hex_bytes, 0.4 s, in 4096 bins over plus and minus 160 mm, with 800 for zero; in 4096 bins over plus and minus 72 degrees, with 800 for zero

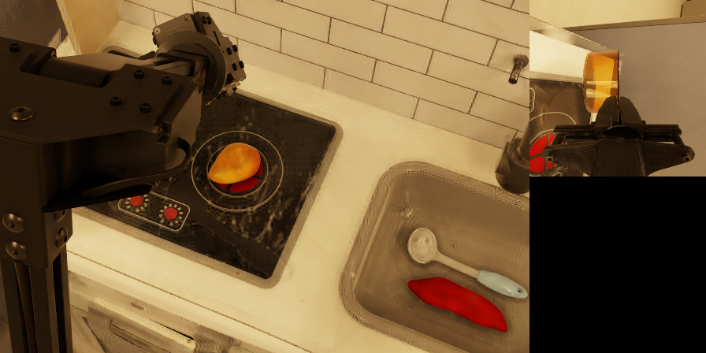R -169 531 353, -83 56 0, -55 -83 9, 2. Camera 632, 0 86 50, 100 0 0

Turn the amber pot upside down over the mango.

78F7CC61CC29901858FFF
